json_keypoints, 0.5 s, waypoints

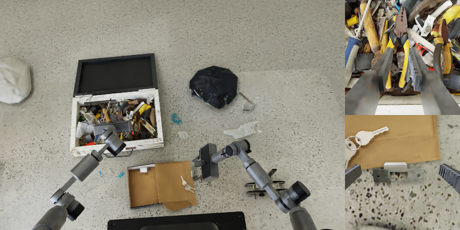R 418 -109 44, 2 42 -91, 100 -4 1, 91. L 647 265 151, 56 2 -83, 6 -100 1, 19. Camera 15 8 1428, 46 -1 -89, -5 -100 -1
{"right": {"points": [415.7, -159.9, 152.7, 362.8, -106.8, 43.7, 473.8, -111.0, 44.4]}, "left": {"points": [580.0, 262.3, 251.1, 647.9, 245.1, 151.8, 645.7, 284.3, 151.2]}}

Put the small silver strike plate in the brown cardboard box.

{"right": {"points": [411.4, -155.8, 122.6, 357.9, -102.8, 13.7, 469.8, -107.1, 14.2]}, "left": {"points": [580.1, 262.2, 251.3, 648.0, 245.7, 151.9, 645.9, 283.6, 151.4]}}
